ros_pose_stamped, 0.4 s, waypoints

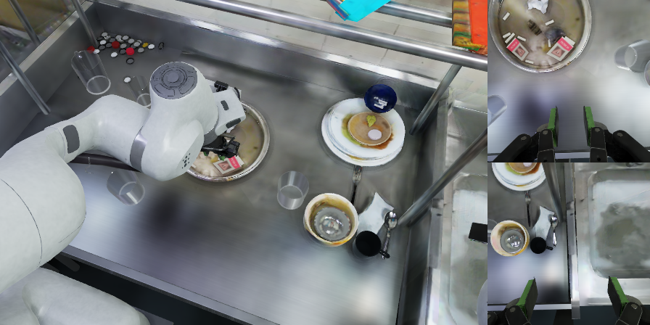R 346 -356 403, 48 -1 -88, 0 -100 1, 88. L 427 212 287, 31 1 -95, -1 -100 -1, 34. Camera 1 -10 974, 51 18 -84, 33 -94 0
right_pose: {position: {x: 0.3465, y: -0.3562, z: 0.4028}, orientation: {x: 0.969, y: 0.003, z: 0.245, w: 0.006}}
right_gripper: {position: 0.0876}
left_pose: {position: {x: 0.4272, y: 0.2120, z: 0.2866}, orientation: {x: -0.988, y: 0.007, z: -0.156, w: 0.004}}
left_gripper: {position: 0.0342}

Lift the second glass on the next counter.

left_pose: {position: {x: 0.4997, y: 0.0774, z: 0.1902}, orientation: {x: -0.997, y: -0.002, z: -0.078, w: -0.019}}
left_gripper: {position: 0.0343}
